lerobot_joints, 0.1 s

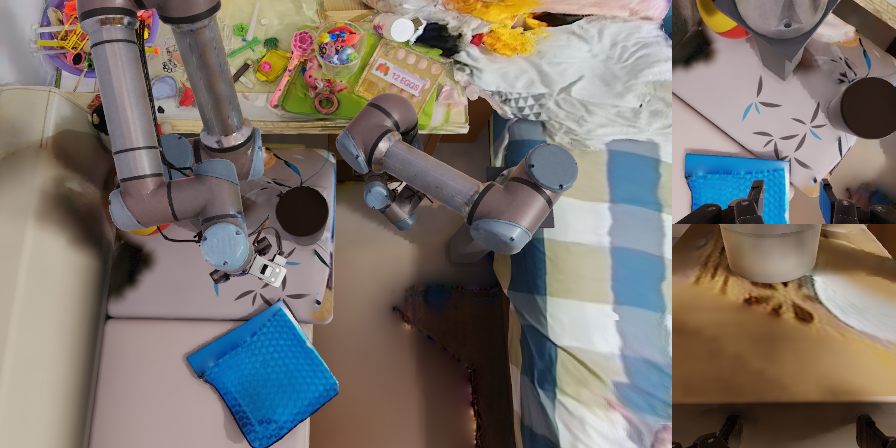R joints 142 19 94 -229 -121 -133, 272 -79 189, 63 -2 -77, -2 -100 1, 88. L joints -78 -118 137 -104 -92 -24, -216 247 822, 8 4 -100, 59 -81 1, 48. Camera -435 43 2004, 26 1 -97, 2 -100 0
{"right_j1.pos": 142.1, "right_j2.pos": 19.0, "right_j3.pos": 93.9, "right_j4.pos": -228.7, "right_j5.pos": -121.3, "right_j6.pos": -133.3, "right_grip.pos": 100, "left_j1.pos": -78.1, "left_j2.pos": -118.0, "left_j3.pos": 137.2, "left_j4.pos": -103.8, "left_j5.pos": -91.6, "left_j6.pos": -23.7, "left_grip.pos": 55}

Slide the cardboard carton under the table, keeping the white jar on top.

{"right_j1.pos": 141.3, "right_j2.pos": 18.8, "right_j3.pos": 93.3, "right_j4.pos": -228.7, "right_j5.pos": -121.1, "right_j6.pos": -134.0, "right_grip.pos": 100, "left_j1.pos": -78.1, "left_j2.pos": -118.0, "left_j3.pos": 137.2, "left_j4.pos": -103.8, "left_j5.pos": -91.6, "left_j6.pos": -23.7, "left_grip.pos": 55}
